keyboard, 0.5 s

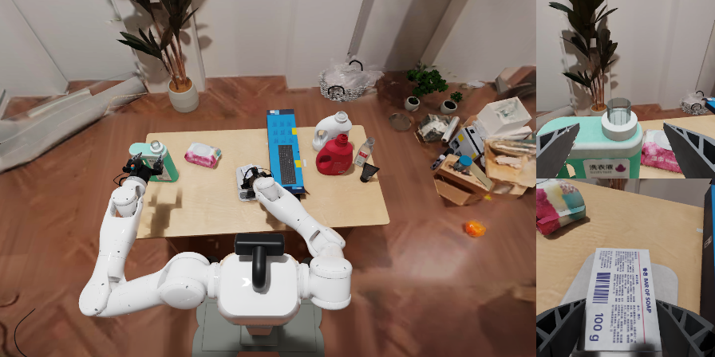R -51 1294 741, -30 68 67, 91 0 42, 59. L -452 1052 702, 6 24 97, 100 0 -7, 77. Camera 1351, 2 87 50, 100 -2 0

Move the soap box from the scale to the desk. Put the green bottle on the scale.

R> r1 s1 z25
